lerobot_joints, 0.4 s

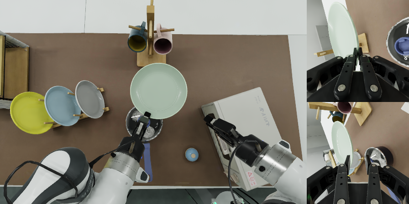R joints 23 -39 0 -151 49 156 29, 451 -183 329, 55 59 -60, -40 -44 -80, 34. L joints -39 -17 -4 -137 65 168 16, 470 18 282, 74 -32 -59, -54 23 -81, 7. Camera 451 0 864, 12 -1 -99, 0 -100 1
{"right_j1.pos": 23.4, "right_j2.pos": -39.3, "right_j3.pos": -0.5, "right_j4.pos": -151.1, "right_j5.pos": 49.1, "right_j6.pos": 155.5, "right_j7.pos": 29.2, "right_grip.pos": 39, "left_j1.pos": -38.8, "left_j2.pos": -16.7, "left_j3.pos": -3.9, "left_j4.pos": -137.1, "left_j5.pos": 64.7, "left_j6.pos": 167.9, "left_j7.pos": 16.1, "left_grip.pos": 8}

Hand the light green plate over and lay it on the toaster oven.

{"right_j1.pos": 23.4, "right_j2.pos": -39.3, "right_j3.pos": -0.5, "right_j4.pos": -151.1, "right_j5.pos": 49.1, "right_j6.pos": 155.5, "right_j7.pos": 29.2, "right_grip.pos": 39, "left_j1.pos": -44.9, "left_j2.pos": -13.2, "left_j3.pos": -1.6, "left_j4.pos": -132.6, "left_j5.pos": 55.3, "left_j6.pos": 169.9, "left_j7.pos": 28.5, "left_grip.pos": 0}
